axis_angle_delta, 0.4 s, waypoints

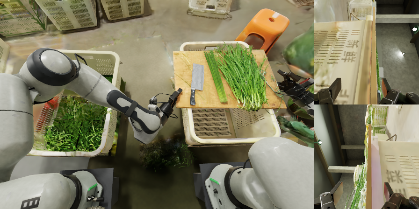R 547 -728 4, 78 63 3, 3 1 -100, 75. L 462 -162 -32, 77 -64 -4, 4 -1 100, 75. Camera 69 0 711, 40 -4 -92, -4 -100 2

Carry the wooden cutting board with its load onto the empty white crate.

right position: -0.1 -0.2 -2.2; rotation: -0.37 0.88 -0.29 3.4; gripper: 8.8
left position: 2.0 2.2 0.6; rotation: -0.21 -0.66 0.72 2.7; gripper: 8.8
